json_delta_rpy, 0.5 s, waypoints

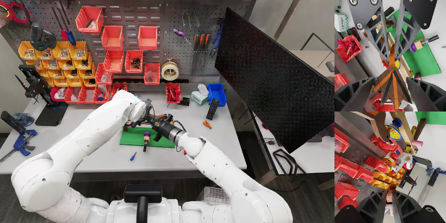R 429 3 333, 67 70 -27, -72 50 -48, 7. L 443 35 351, 50 -8 -86, -72 52 -46, 44. Camera -81 -61 1046, 62 -2 -78, 0 -100 3

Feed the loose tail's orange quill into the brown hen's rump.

{"right": {"position": {"x": -0.4, "y": -0.4, "z": -0.9}, "rotation": {"roll": 0.0, "pitch": 0.2, "yaw": -0.1}, "grip": 0.24}, "left": {"position": {"x": 0.7, "y": 1.9, "z": -0.7}, "rotation": {"roll": 0.2, "pitch": 0.1, "yaw": 0.3}, "grip": 0.00}}
